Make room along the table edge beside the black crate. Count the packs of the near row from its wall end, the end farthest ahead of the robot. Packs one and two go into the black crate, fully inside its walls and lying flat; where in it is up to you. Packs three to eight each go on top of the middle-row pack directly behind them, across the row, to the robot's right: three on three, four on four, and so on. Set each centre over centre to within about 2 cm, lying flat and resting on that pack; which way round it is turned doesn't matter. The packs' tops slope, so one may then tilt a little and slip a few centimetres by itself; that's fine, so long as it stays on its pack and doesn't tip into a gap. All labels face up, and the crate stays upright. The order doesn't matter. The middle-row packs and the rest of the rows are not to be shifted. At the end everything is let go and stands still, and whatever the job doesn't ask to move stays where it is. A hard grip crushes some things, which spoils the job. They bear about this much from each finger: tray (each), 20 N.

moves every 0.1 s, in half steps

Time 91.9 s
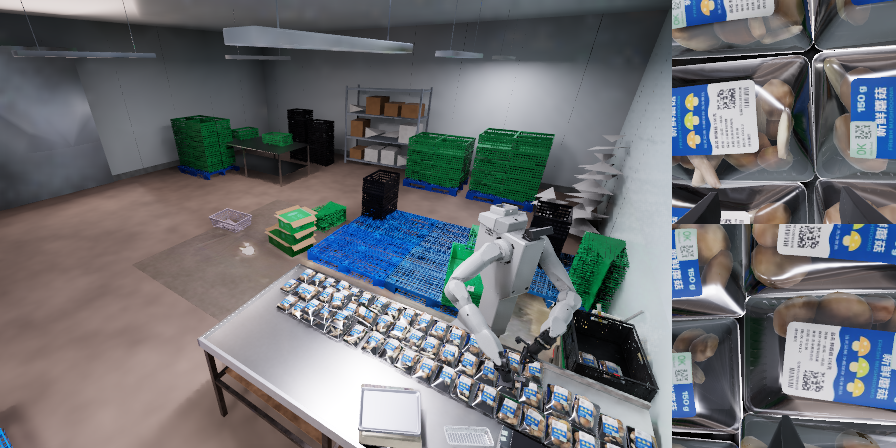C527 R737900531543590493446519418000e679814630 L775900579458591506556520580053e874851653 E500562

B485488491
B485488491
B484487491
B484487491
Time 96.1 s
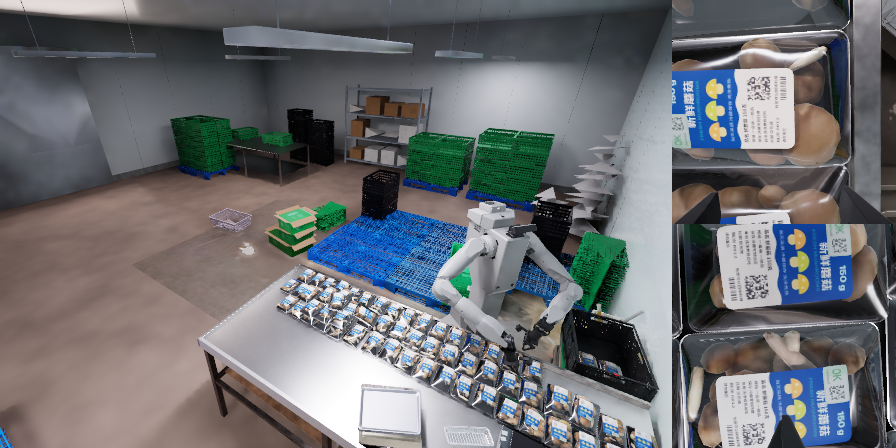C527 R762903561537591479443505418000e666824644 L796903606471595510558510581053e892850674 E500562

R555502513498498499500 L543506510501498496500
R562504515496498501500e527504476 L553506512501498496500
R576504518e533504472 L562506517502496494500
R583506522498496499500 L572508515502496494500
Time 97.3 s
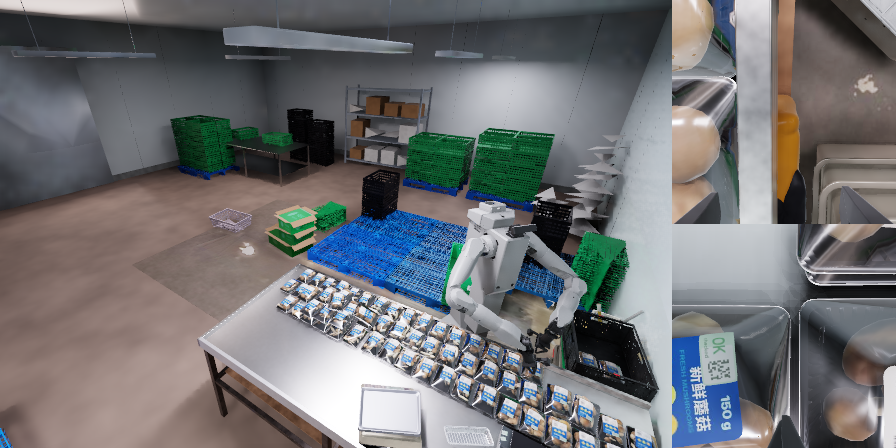C527 R794917569539590479447503415000e685831633 L821916612477597512554503584053e905849685 E500562

R501532496 L498530491
R501522496 L495522495
R499518496500498500500 L493520496
R500520500 L497520497
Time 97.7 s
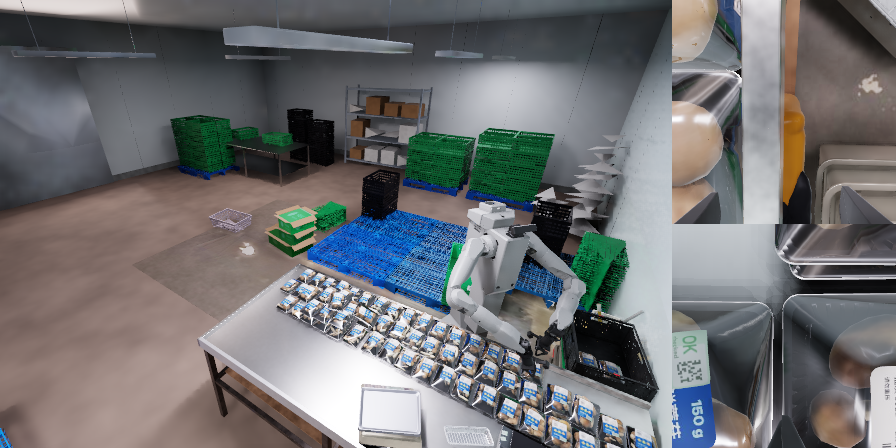C527 R792920567538590478447502415000e686832633 L821919610477597511553503584053e904850685 E500562

R502520501 L497522497
R504518499501500498500 L497522497
R502518501 L495520497
R502518501 L495518497
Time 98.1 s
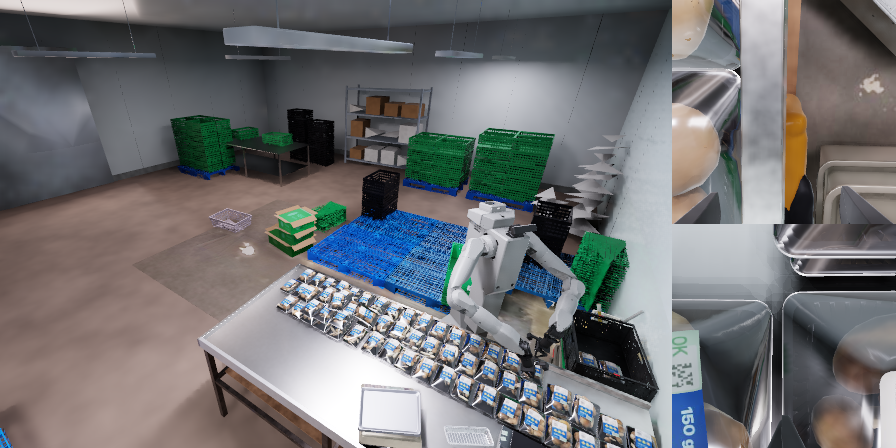C527 R792922567539590478447502415000e686833633 L821922610477597511553503585053e903851685 E500562

R502512501 L496512499
R502506501 L498508499
L498504499
L499504498
L499504498
L498504499
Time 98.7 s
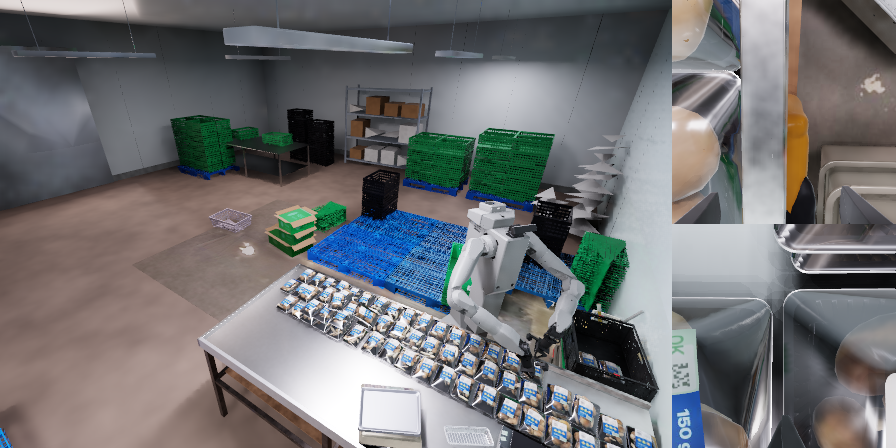C527 R792924567539590478447503415000e687834633 L821923610477597511554503584053e903851685 E500562

L498504499
hold
R509520505502498499500 L502512501
R516536509 L508522500499502498500
R512548508504498499500 L508530500
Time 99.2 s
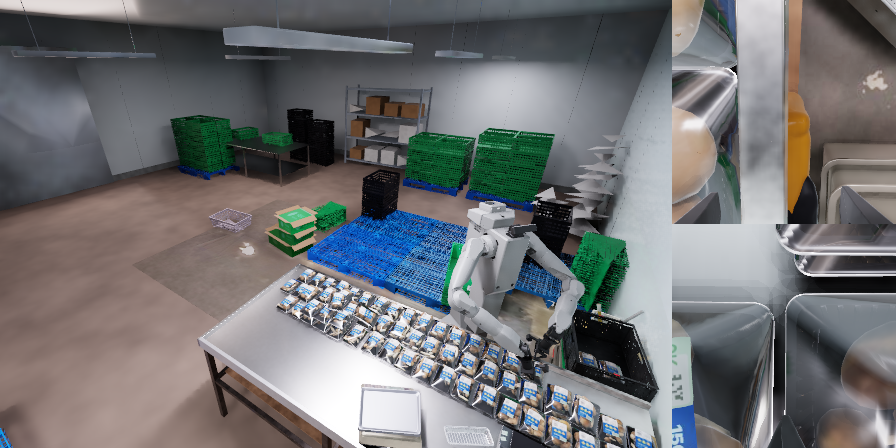C527 R794927567540589480448504415000e689835633 L821926610478597510555504584053e902852685 E500562

R508548508 L502530499
R499538498 L492520492
R495528495502500499500e508522508 L487512486
R497520497e504520509 L499510502
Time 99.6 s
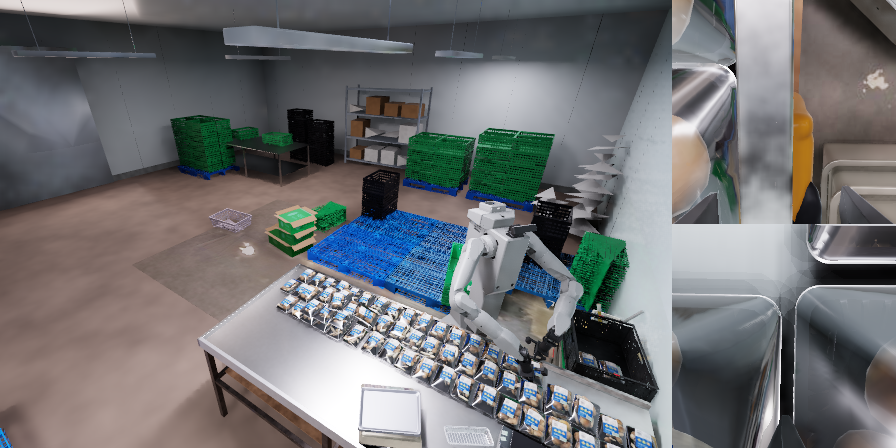C527 R794933567541589482449506414000e691838633 L821929608478597511555503584053e900853685 E500562

R496518499 L513514520
R497518505 L516528519
R497514503 L510542515
R497512503 L505534505500498500500
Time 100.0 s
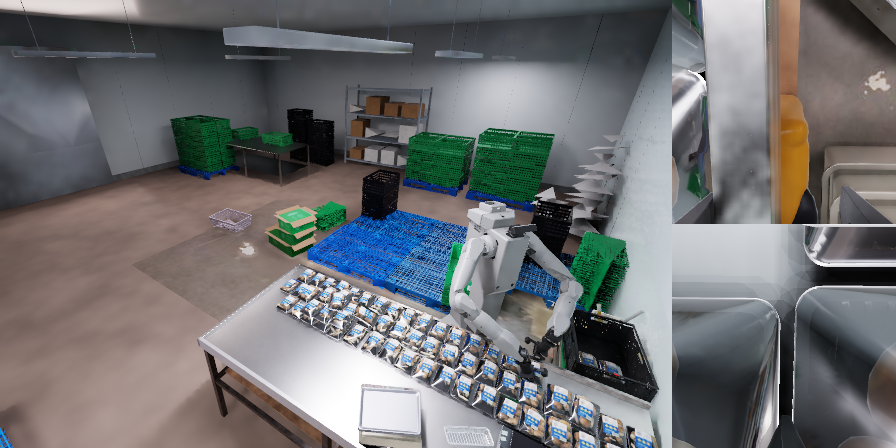C527 R794934566542589482449507414000e692839634 L822933611477597510555504584053e901854686 E500562

R499512504 L508524502498496501500
R503512511 L499510496495498503500
R506510516 L496504491493496504500
R516510527504498499500 L491498481492496506500
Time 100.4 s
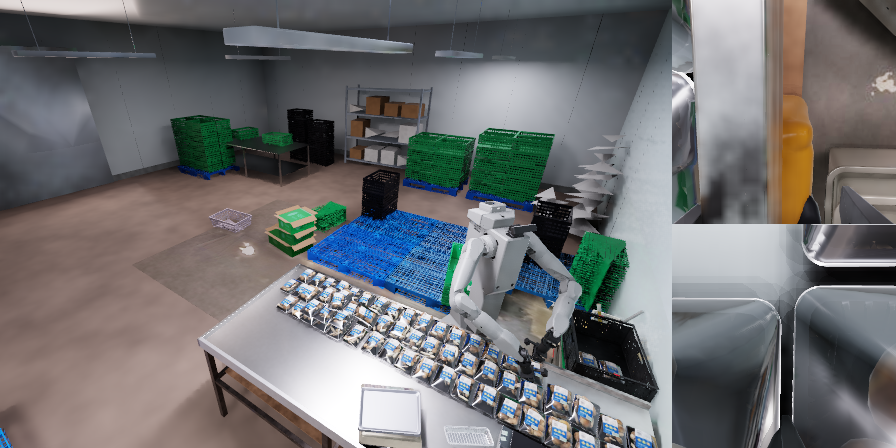C527 R794934566541589480448505415000e692840634 L821935610476597507554507584053e901855688 E500562

R523508537505496497500 L490496475490496506500
R524496535509496496500 L491494473488496507500
R524484533512494493500 L491492471485496508500
R522464525520490487500 L487478465480494511500
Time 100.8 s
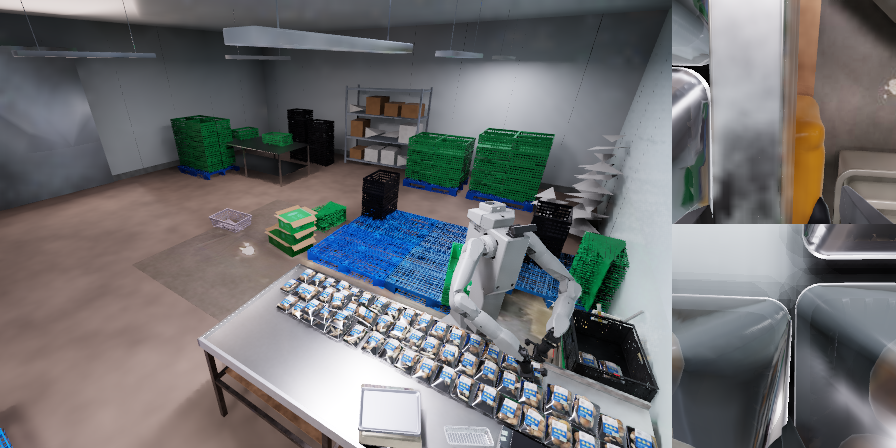C527 R794933567541589482449506414000e691839634 L821936609473596503552512585053e902856689 E500562

R522446518526486482500 L483466462478494513500
R515434514523486483500 L476442465477494515500
R509430513520488487500 L470418465478494513500
R498428531513492489500 L462396486485496510500
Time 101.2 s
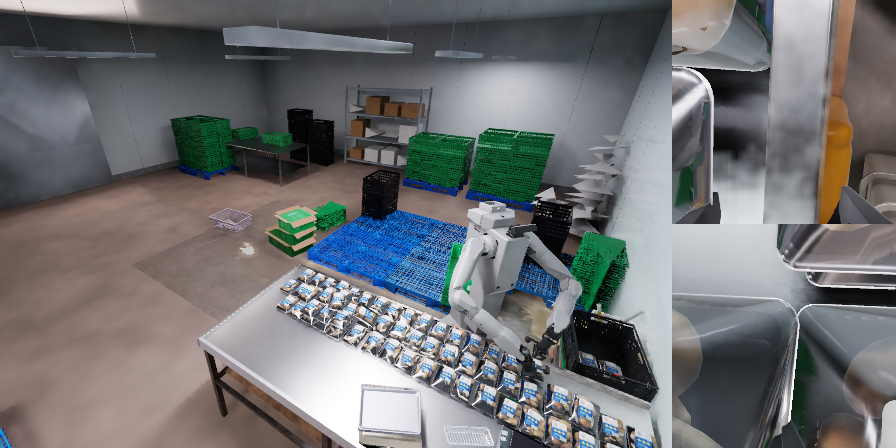C527 R792921565548588493455518413000e688833632 L818928607467594493548523585053e904855692 E500562

R488428553510494494500 L460384504490498506500
R496456553510496494500 L471416499493500504500
R509484538510496494500 L484454481490498506500e501500498
R523500531508496494500 L496482476491498504500e496506501
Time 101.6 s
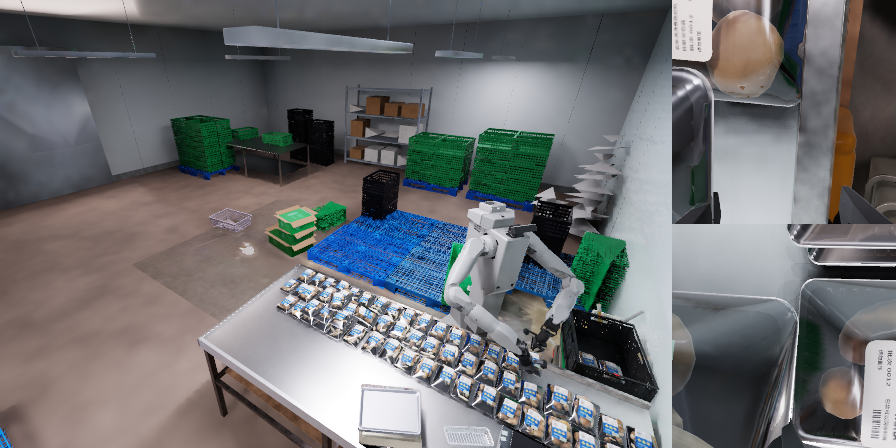C527 R787914568547588493454518413000e682828634 L813915609466594492548525584053e907853692 E500562

R528500534508496494500 L496490482493498502500
R528500534508496494500 L494490484495498503500
R529500533510494492500 L494488482495498503500
R527498532510494492500 L493488481493498502500
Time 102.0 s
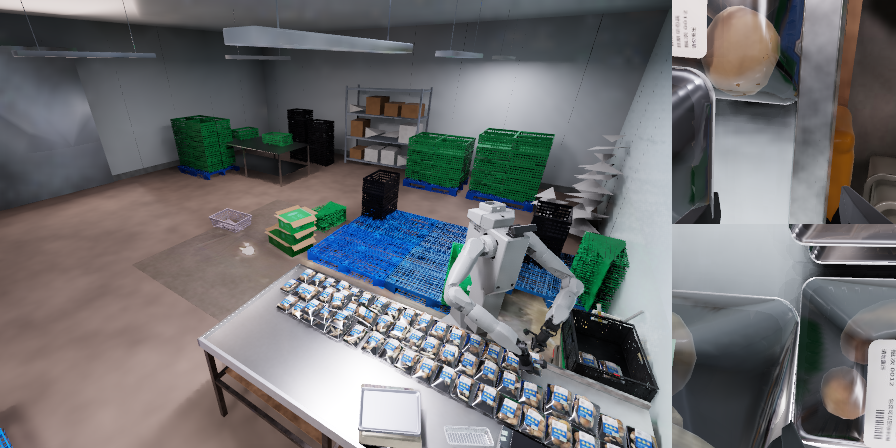C527 R788914568547588493454518413000e682829634 L814916609466594492548524584053e906854692 E500562

R527498532510494492500 L493486481493498502500
R527496530508496494500 L493486481493498502500
R527496530508496494500 L493488480493498502500
R517498507508494492500 L481488454493498504500
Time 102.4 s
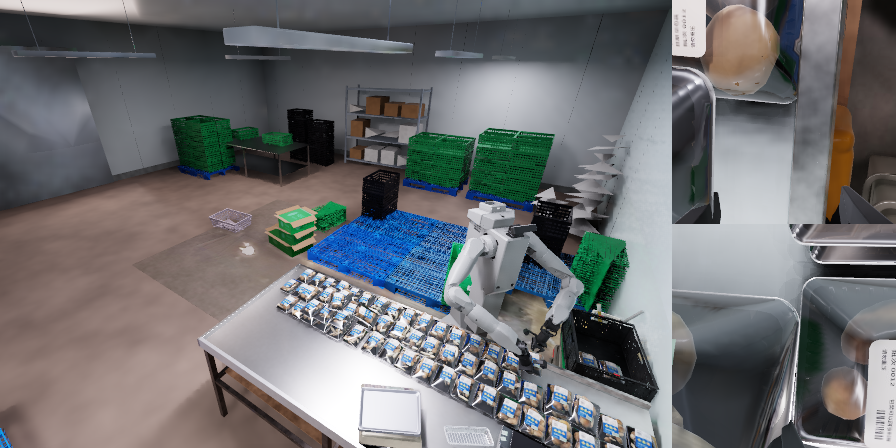C527 R788914568547588493454518413000e682829634 L814916609466594492548524584053e906854692 E500562

R507498481510492492500 L468486427493498504500
R498496460510494494500 L456482408493496504500
R501492451506494493500 L449474405493496504500
R506490456506494493500 L451474412492498506500
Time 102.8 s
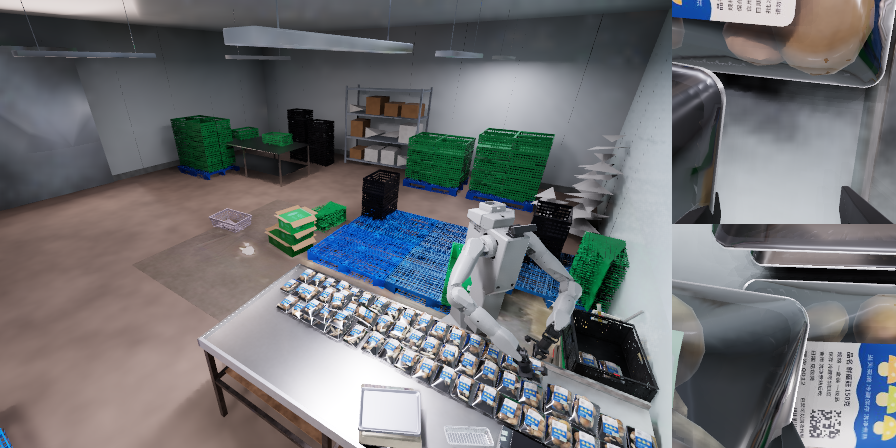C527 R782915556547588495456519412000e686827630 L810918596468594491546524586053e897854683 E500562

R505494460506494493500 L452478415493500504500
R505496458508492494500 L452478415493498504500
R504496453508492492500e544514483 L449476412493498504500
R515494475506494493500e532518490 L458476433492498506500
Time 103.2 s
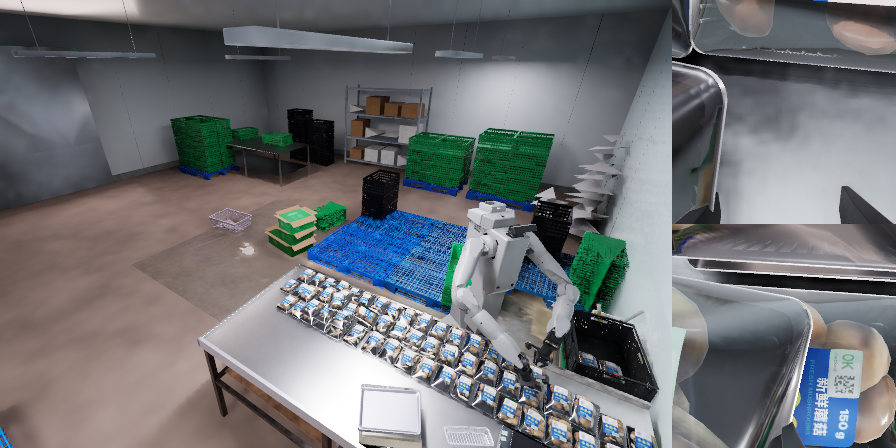C527 R776914543547588497457520412000e692826627 L804918583468594490545524586053e887854674 E500562

R516502477506496493500 L458478433492498506500
R507514475508494494500 L460486427495498505500
R510510472508494494500 L458484425495498505500
R524518481506494493500 L462496440492500506500
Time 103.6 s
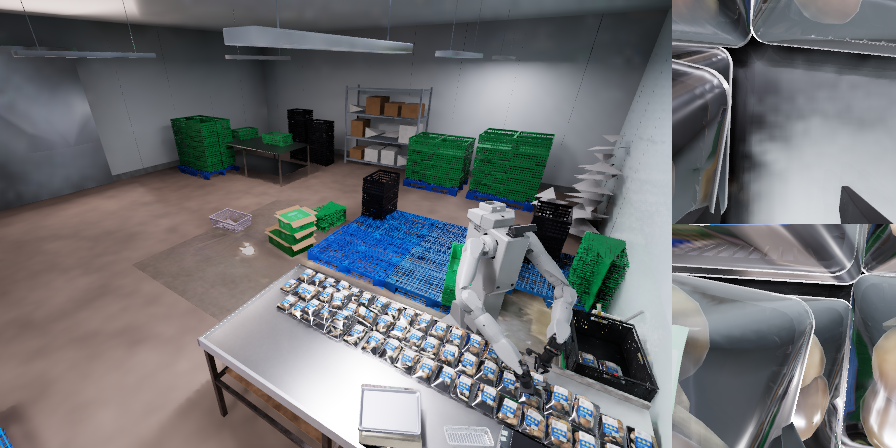C527 R772916535547588497457520412000e698828625 L801920574469595491544523587053e879853668 E500562

R533536494506494493500e555538496 L471514455492500506500
R541542511506494493500e547542502 L481522470495498505500
R542544528508494494500 L486516484495500505500
R518530509507496496500 L496506507499500502500
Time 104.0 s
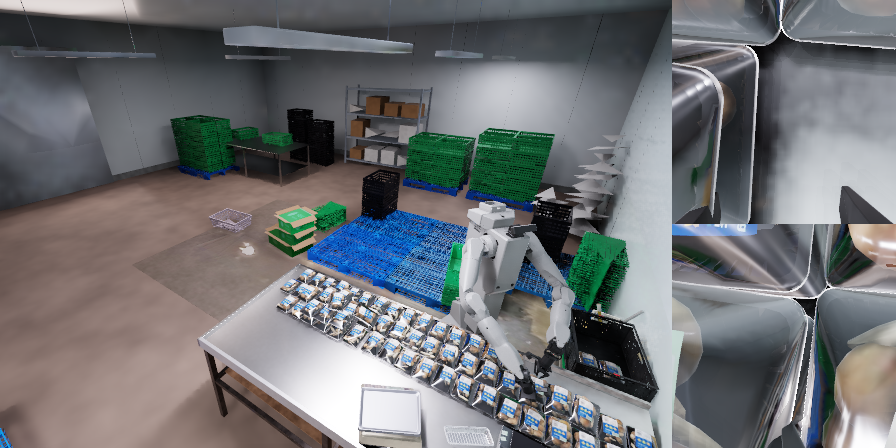C527 R772920529548588495457519411000e706832624 L799922570467594490545525586053e874853667 E500562

R504518485505496497500 L508498525502502499500
R502512478 L517500529
R496500468496502501500 L522498535507502496500e524510517
R487494463493504502500 L534498534510500494500
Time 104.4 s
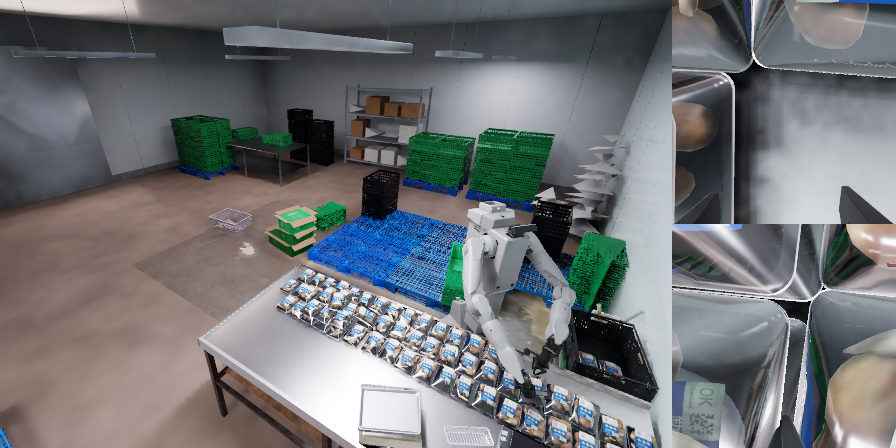C527 R773924527549587499459521411000e714834622 L799921576467594493547523585053e877853668 E500562

R492474477 L524482519505498497500
R493456488 L517464507
R497430495 L506444500
R492418492 L505432497
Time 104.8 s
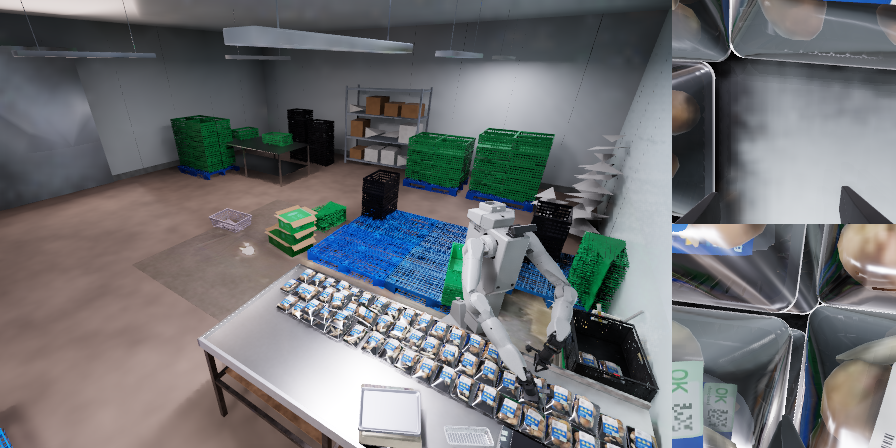C527 R773916526548588498460520411000e710830622 L801915578469595495547520586053e881853669 E500562

R490418491e454474502 L502426492
R492422492e462478504 L508430494
R495458497 L509460496
R495492503 L507486498
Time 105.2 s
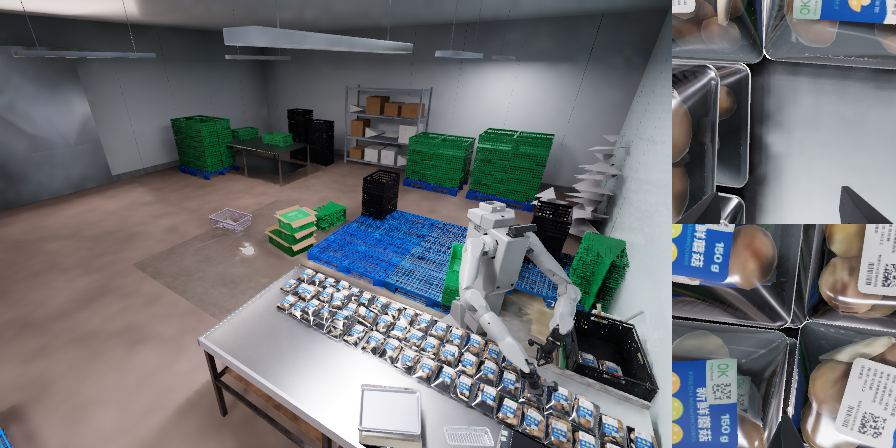C527 R772901523549587495459518411000e704825621 L801903577468595493547522585053e883849668 E500562

R495506503 L506498500
R497508503 L506502502
R499504502 L506502502
L504502501
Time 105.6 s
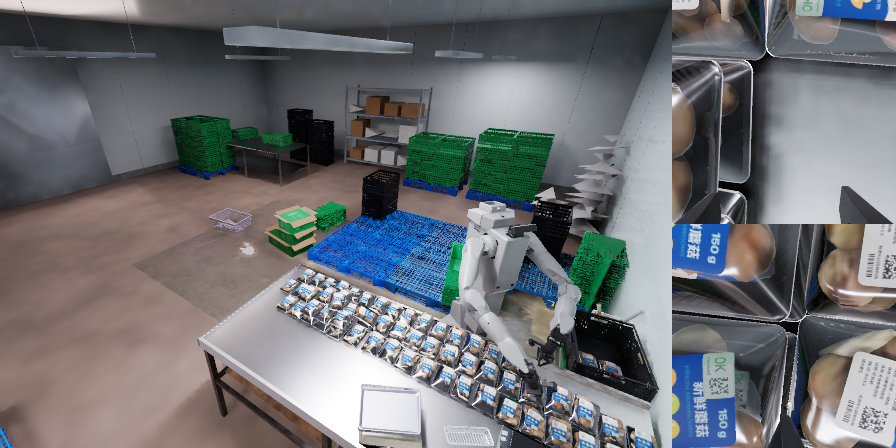C527 R771902524548587496459518411000e703825622 L801903577468595493547522586053e884849668 E500562

hold
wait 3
R499502527497502503500 L500502523504502499500
R498504555497504505500 L498502547506502500500
R495504579498504501500 L495502563506502500500
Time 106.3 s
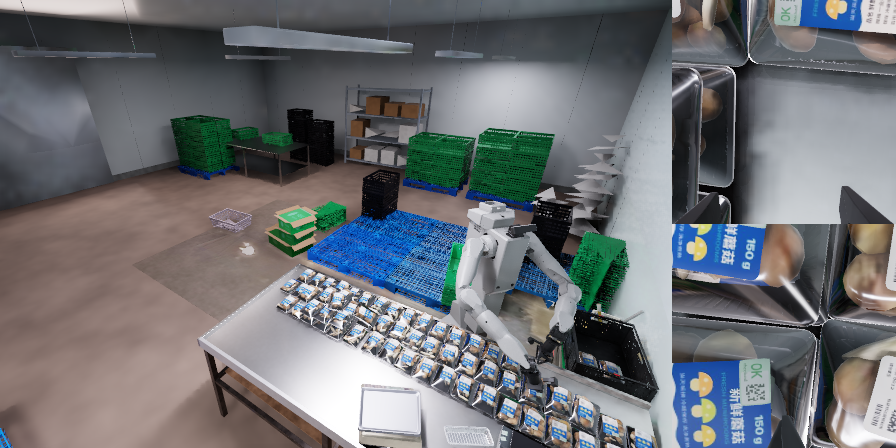C527 R775901530547588493458515411000e696825625 L802903582469595496547519586053e886849669 E500562

R479512577497506503500 L494506569506504500500
R480514575498504506500 L495508563506504500500
R487512577497504505500 L496506561506504502500
R494506575495504503500 L495504563508502502500
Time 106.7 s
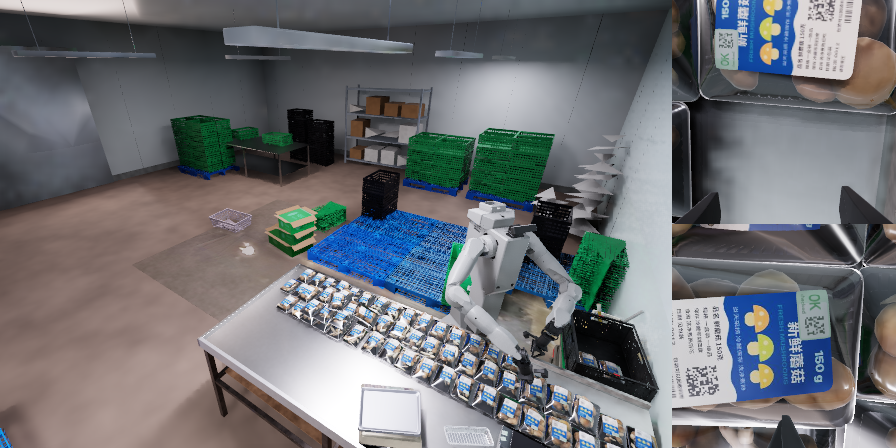C527 R771902544543589488453511412000e682827633 L801903594469595501549516586053e890851674 E500562

R497506582497502503500 L496504567508502500500
R493510556 L496506545
R495510557499502502500 L496504545504504499500
R492508562495506503500e460488526 L494502554506504502500
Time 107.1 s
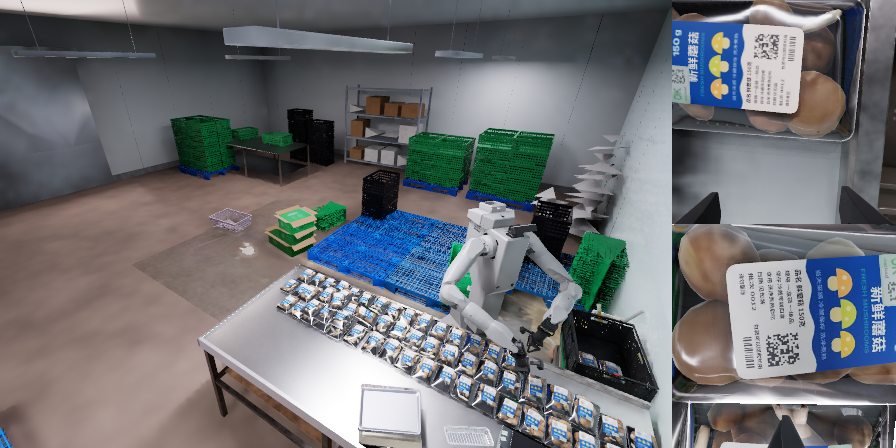C527 R772903554541590486452508413000e676828638 L800903603469595504550512586053e893852677 E500562

R493504579497504503500e452484531 L495504565506504500500
R490506553 L498508547
R495494540495504503500 L496506545504502501500
R493506558495506505500 L494502552506502502500
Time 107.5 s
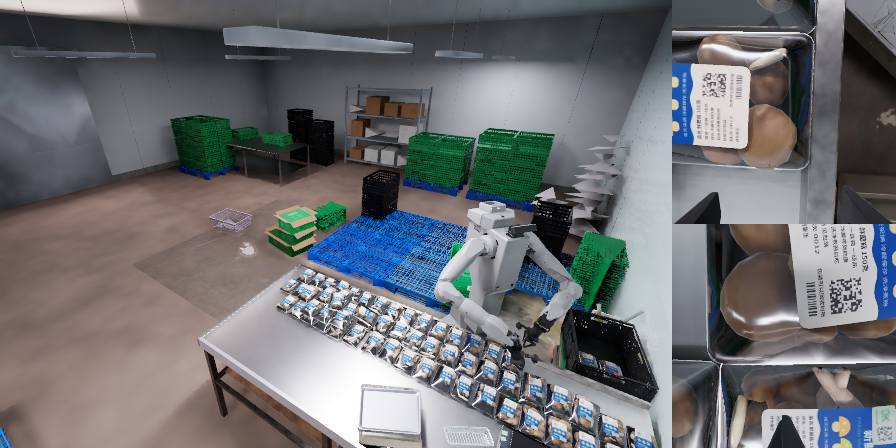C527 R770904565538591481449504414000e669826642 L799904613469595509552509585053e896853681 E500562

R500504583497502503500 L495504563508504500500
R494516562e475486516 L496504545
R490534551e483488510 L495524536
R492538539498504501500 L492542537504502501500
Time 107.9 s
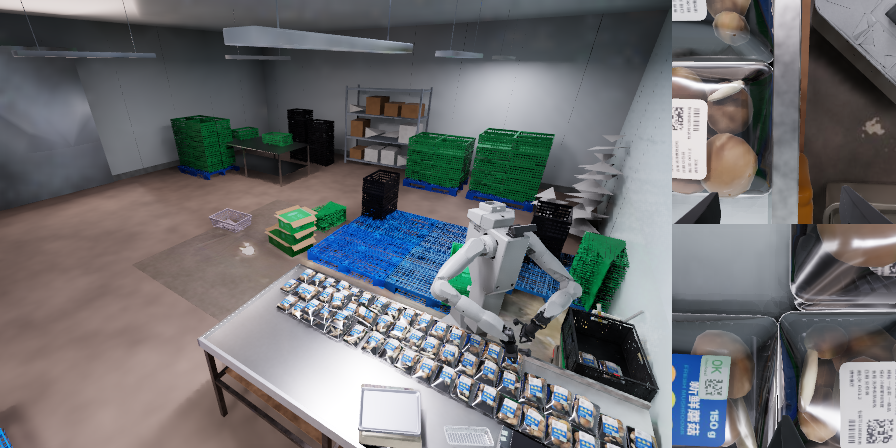C527 R770909581535592481448503415000e664826647 L798905623469594513553506584053e898855685 E500562

R501528535494504500500 L491552543506502500500
R499528533 L493534527
R498544524504498499500 L495532505
R497544505e506500491 L494538492
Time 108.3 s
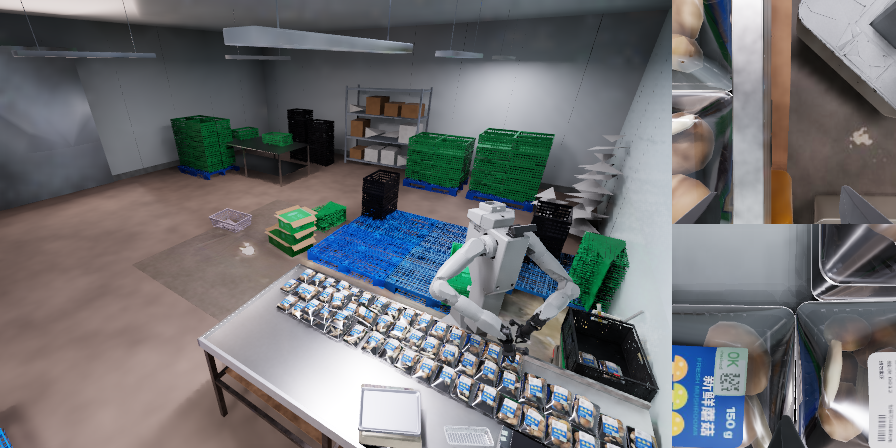C527 R769915586536591480447502415000e663827649 L797913629470594517554503584053e898858688 E500562

R497542495e509500488 L494542490
R496528491500500500500 L495538497
R508510486 L489526501
R506514491 L490520497
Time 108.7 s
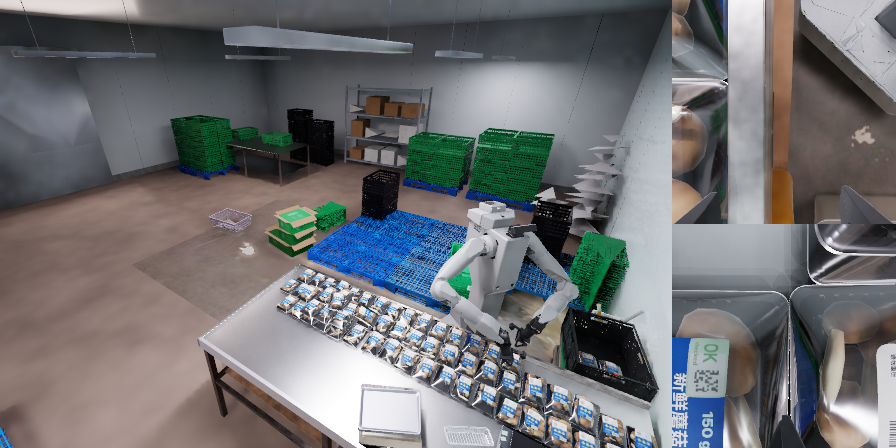C527 R768920585535592481447503415000e664827648 L798919628470594517553502584053e897859688 E500562

R501518496501500498500 L491518494
R501518498 L493518494
R501518498 L493518496
R501518496 L493518496
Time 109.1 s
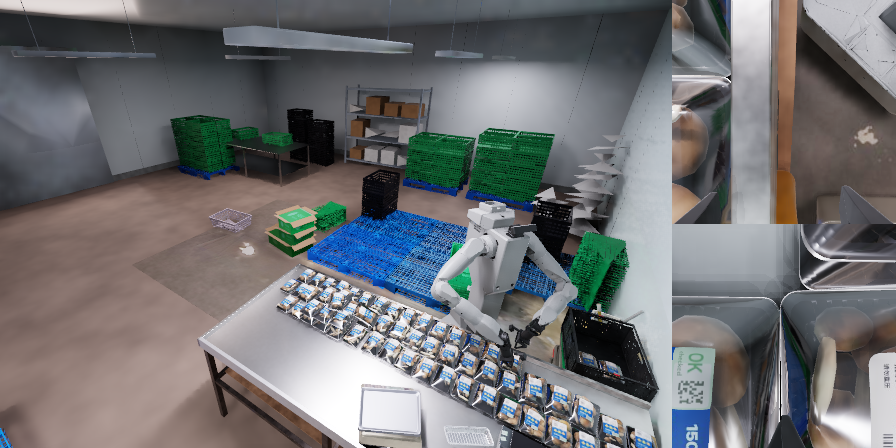C527 R768922584536591480447503415000e665828647 L797922627470594516553503585053e896860688 E500562

R502518499 L493518496
R502514501 L492512498
R500510500 L492506498
R501504498 L494502498
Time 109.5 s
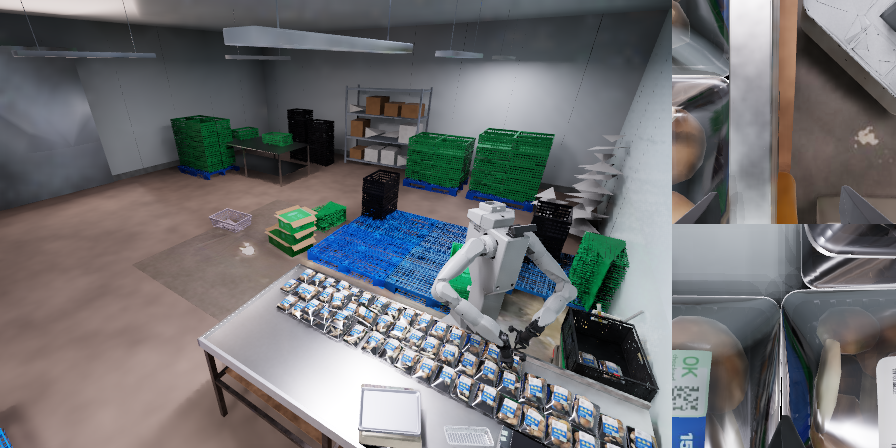C527 R768923584536591480447503415000e665828647 L797923627470594516553503585053e895861689 E500562

L494502498
L494502498
L494502498
L494502498
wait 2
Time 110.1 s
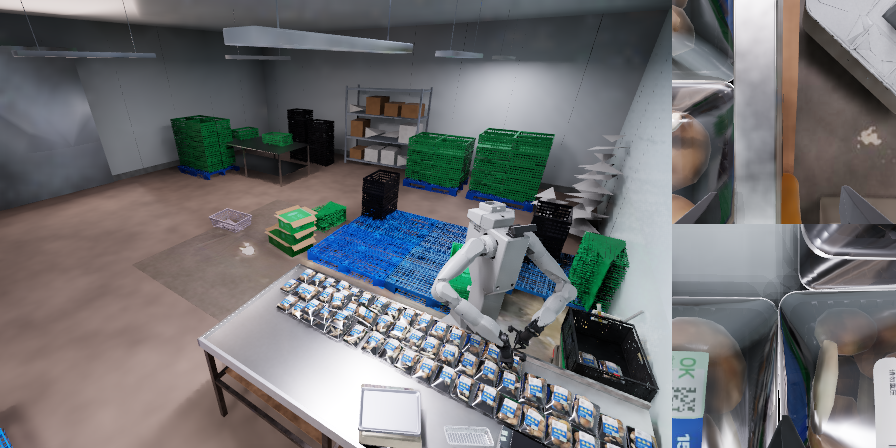C527 R768924584536591480447503415000e665828647 L796923627470594516554503584053e895861688 E500562

R502504501
hold
R507520504502498499500 L503512495
R514536508 L505522491
R511546507502498499500 L503528490
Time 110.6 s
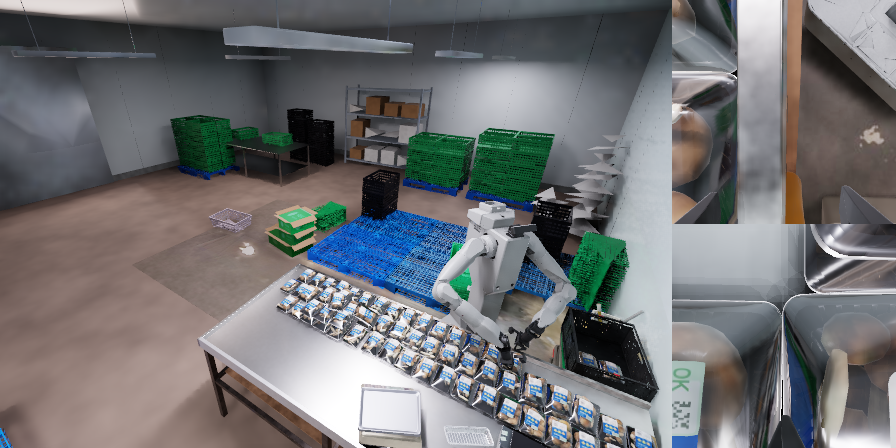C527 R770927584537591481448504415000e667830646 L797926625470594515554504584053e894861688 E500562

R506546508505498497500 L499528496
R497536497 L491520494
R491530494 L489512489
R495524497 L499514504
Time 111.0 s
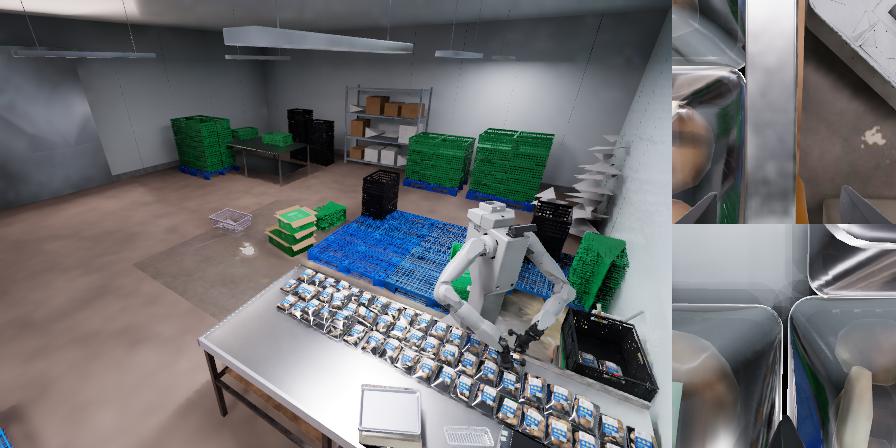C527 R770932582539590482448506415000e669833646 L796928624469594516554503584053e892862688 E500562

R494520500 L513520522
R495516505e502516507 L515534521
R495516505e500516508 L512546516
R495518511 L507534506500498500500
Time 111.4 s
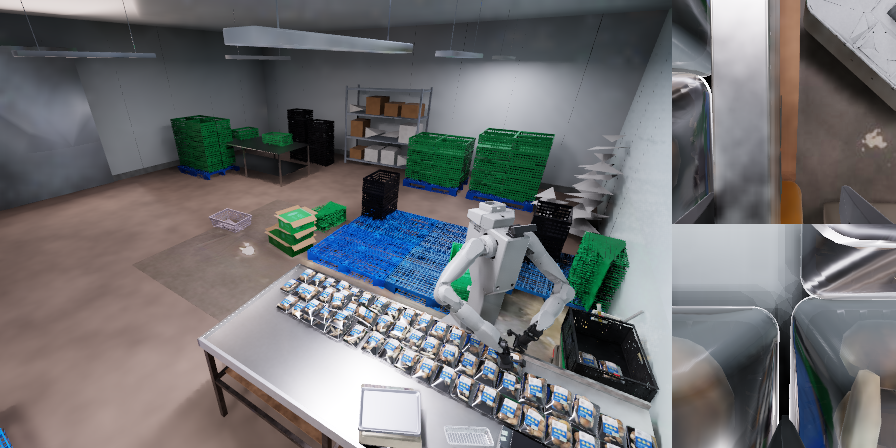C527 R770934582540590482448506415000e670834646 L796933627469594516554504584053e893864690 E500562

R497516510 L505522497498498501500
R500514515 L502510492493496502500
R506512518504500501500 L497504487493496504500
R514510531506498500500 L493500481490496506500
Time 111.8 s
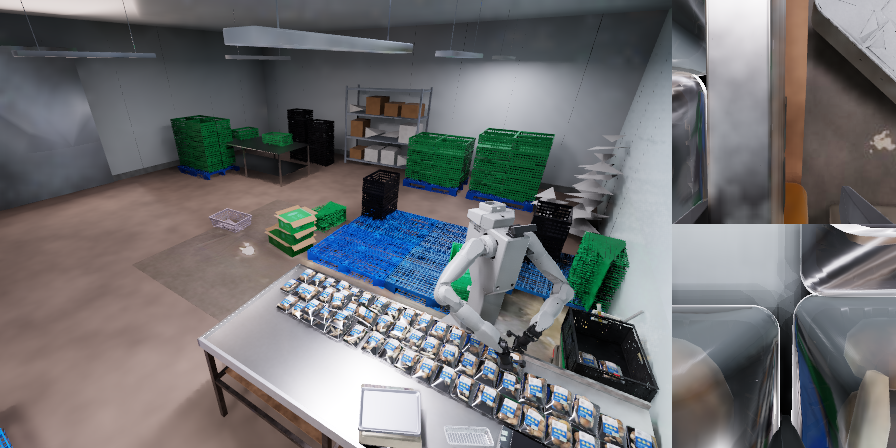C527 R770934582539590482448505415000e670835646 L796934627467593513553507584053e893865691 E500562

R522508541507496498500 L488496474490496506500
R523498539510496494500 L491496471488494507500
R524486535515494492500 L494494469485492508500
R521466529522490487500 L489482464480492511500
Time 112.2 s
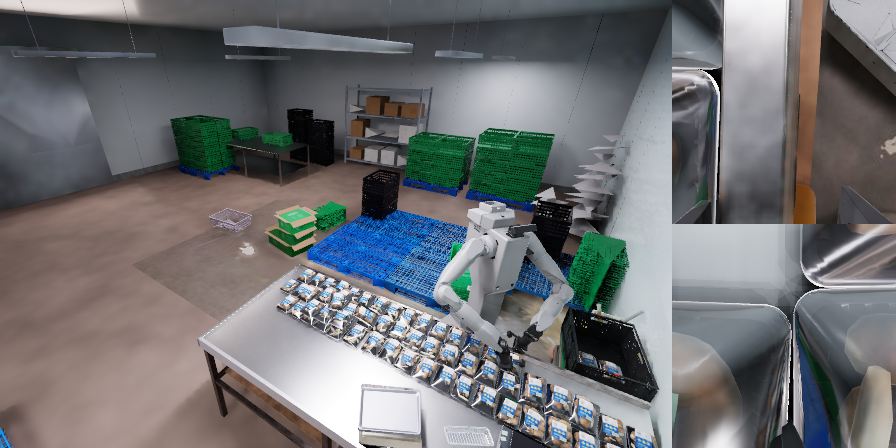C527 R769933583538591483448506415000e669834647 L796935625464593509551512585053e894865693 E500562

R523446523527486483500 L483470462478490513500
R516434519526488482500 L477444461476490512500
R506430516521490485500 L473420464478492511500
R492432537515492490500 L460394485485496508500
